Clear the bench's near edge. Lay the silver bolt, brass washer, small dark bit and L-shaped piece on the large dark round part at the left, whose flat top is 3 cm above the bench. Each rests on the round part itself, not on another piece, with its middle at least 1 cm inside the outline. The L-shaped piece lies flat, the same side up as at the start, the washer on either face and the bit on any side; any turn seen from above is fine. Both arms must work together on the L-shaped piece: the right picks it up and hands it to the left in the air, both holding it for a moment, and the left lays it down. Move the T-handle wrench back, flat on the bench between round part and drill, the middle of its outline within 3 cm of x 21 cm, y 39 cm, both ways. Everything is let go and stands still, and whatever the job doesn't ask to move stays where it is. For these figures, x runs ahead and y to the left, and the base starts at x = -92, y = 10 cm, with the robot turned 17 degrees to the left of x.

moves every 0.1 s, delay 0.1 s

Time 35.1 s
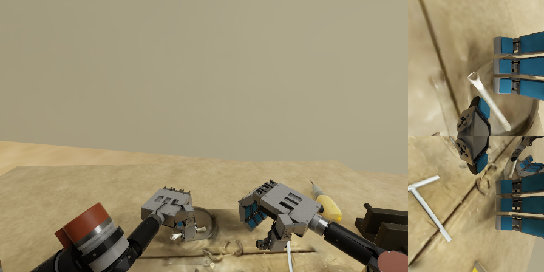C521 R537618352485598510515512402029e652598294 L484633368496600496473503596016e401612300 E500521

L500468500500500500514
L501461501500500499507
L501461501
L501477501
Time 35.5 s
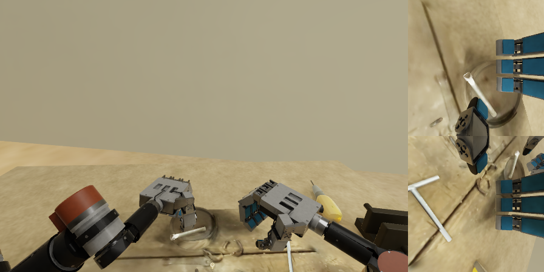C521 R537618352485598510515512402029e652598294 L484621368497600495473504596028e402607303 E500521

L501494501
L500500500
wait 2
L497501501500501500500e496499501
L491502506501503501500e484497504
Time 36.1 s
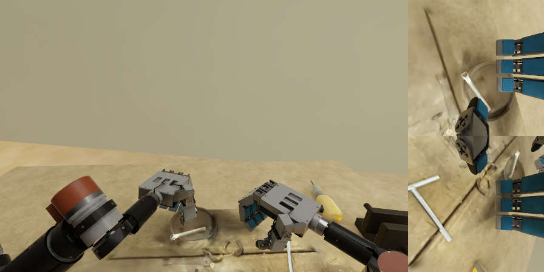C521 R537618352485598510515512402029e652598294 L484617369497600496474503596029e401604304 E500521

L481503512501506503500e471493507
L472503515501507503500e459490508
L464501516501508502500e449486507
L458498515501508501500e443482504
